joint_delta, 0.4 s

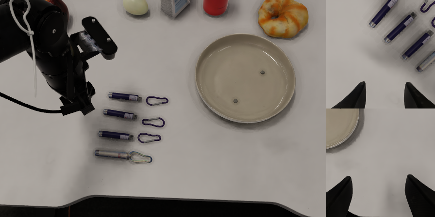R joints 3 49 -33 1 47 -1, 211 -295 198, 49 3 -87, 5 -100 0, 56. L joints -29 94 -61 2 58 26, 275 178 124, 2 -1 -100, -79 -62 -1, 39. Camera -9 -8 715, 41 5 -91, 7 -100 -2

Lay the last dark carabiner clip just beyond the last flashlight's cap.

R500500500500500500501 L566387581490477435507
